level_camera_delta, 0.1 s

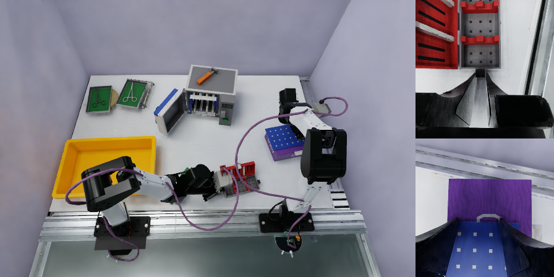R 421 861 539, 79 59 19, 24 1 -97, 60. L 64 933 296, 82 55 18, 21 0 -98, 14. Camera 956, 1 87 49, 100 -1 0

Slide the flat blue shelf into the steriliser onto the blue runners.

R479507503497496507501 L494495491500520500486
